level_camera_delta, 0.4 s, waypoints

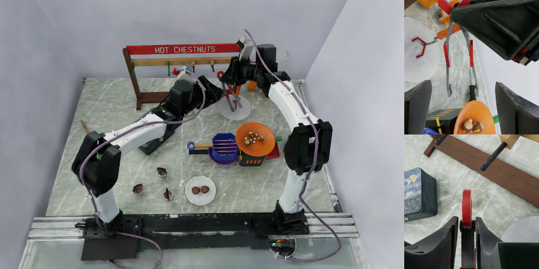R 107 688 680, -70 40 59, 71 32 62, 14. L 71 687 595, 59 20 78, 57 -79 -23, 62. Camera 953, 3 85 52, 100 -3 0

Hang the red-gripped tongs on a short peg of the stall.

R499496501502499501486 L500502500500500500499
